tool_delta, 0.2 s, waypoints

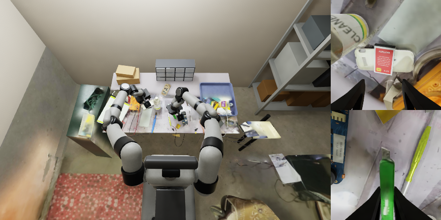R 44 1169 584, -7 100 -5, -92 -9 -39, 15. L -157 1129 671, 20 98 7, -86 21 -47, 46. Camera 1205, -1 89 46, 100 1 0

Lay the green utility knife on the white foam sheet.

R502498487489501507485 L514515479509506498501
